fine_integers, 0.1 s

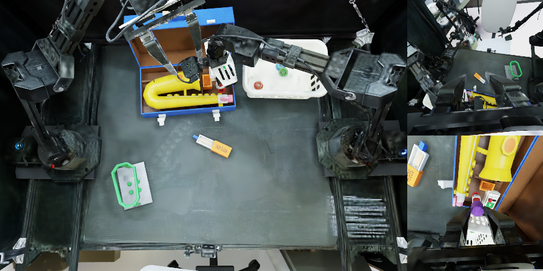R 226 -47 117, 1 1 -100, 94 35 2, 31. L 102 35 426, -73 -38 -57, -35 92 -16, 46. Camera -136 -5 860, 22 2 -98, -1 -100 -2
22593,-4682,11683,17866,25774,239,3108,10231,3535,42551,3079,-21819,3800,4577

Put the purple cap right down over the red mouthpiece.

22596,-4756,11086,17868,25765,214,0,10218,3545,42559,3064,-21816,3801,4592
